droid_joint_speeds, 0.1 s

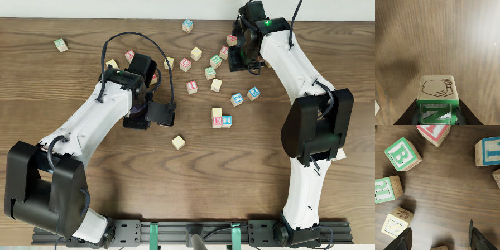R joints 11 132 115 -58 -1 5, 504 -143 94, 26 7 -96, 14 -99 -3, 46. L joints -18 101 72 -57 0 79, 318 151 93, 7 -2 -100, -99 12 -7, 29. Camera 62 34 787, 32 -2 -95, 0 -100 2

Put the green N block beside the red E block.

[-0.17, 0.39, 0.56, 0.03, -0.08, -0.27, 0.53, -0.37, 0.26, 0.34, -0.11, 0.00, -0.44, 0.82]
